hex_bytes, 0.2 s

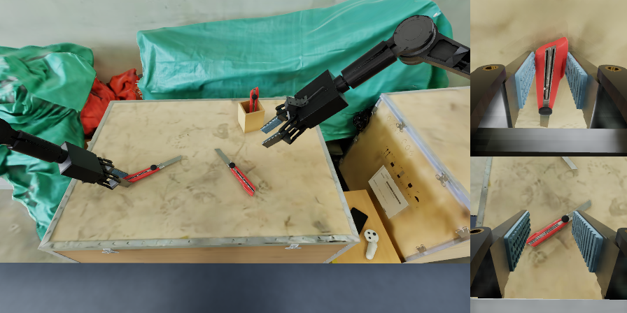R 89 445 411, -64 76 1, 1 0 100, 42. L -369 645 395, 35 91 23, -57 1 82, 30. Base. Head 0 53. Camera 665, 0 79 61, 100 0 0

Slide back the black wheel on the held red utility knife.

8008008008008008007A87F78057F6800800800FFF800800800800800
